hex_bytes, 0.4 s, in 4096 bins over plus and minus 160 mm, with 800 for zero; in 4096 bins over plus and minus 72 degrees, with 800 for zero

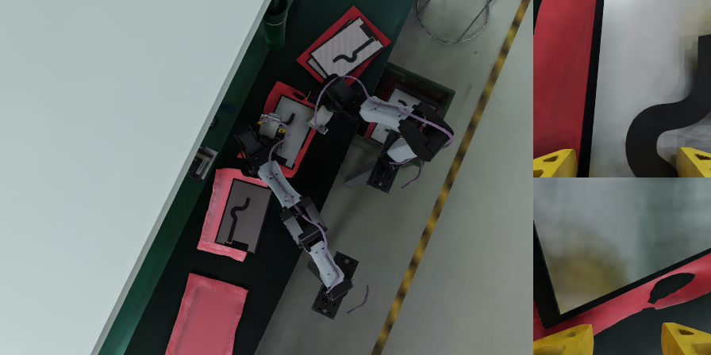R 162 1458 411, -51 82 25, -73 -57 38, 34. L 18 1463 321, 32 68 66, 93 -7 -37, 50. Camera 1486, 0 99 10, 100 0 0

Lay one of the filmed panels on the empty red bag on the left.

7FD8048018007FD7F7A2D7F484180880B80080177D
